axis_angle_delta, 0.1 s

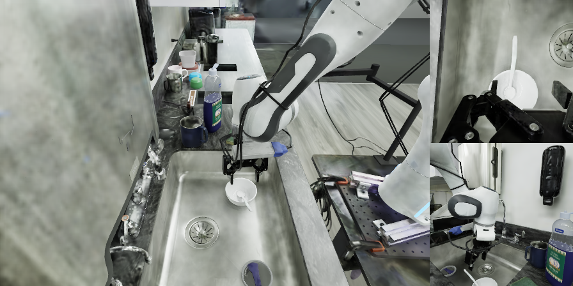R 499 -53 149, -3 20 -98, 99 17 1, 82. Camera 583 483 736, 2 -78 -62, -100 -3 0

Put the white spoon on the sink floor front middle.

position: -1.4 1.5 0.4; rotation: 0.89 0.36 0.27 3.6; gripper: 8.2
